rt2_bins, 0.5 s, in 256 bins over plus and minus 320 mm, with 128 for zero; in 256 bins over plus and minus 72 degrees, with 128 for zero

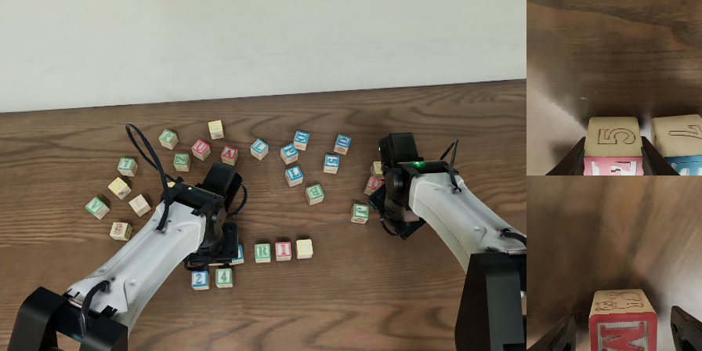R 420 -299 19, 11 -23 -97, -85 -53 3, 56. L 364 78 23, -1 1 -100, 0 -100 -1, 30. Camera 168 -15 749, 45 -2 -89, -7 -100 -1

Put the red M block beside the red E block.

0 128 128 128 126 128 127 215 128 128 128 127 128 128 139
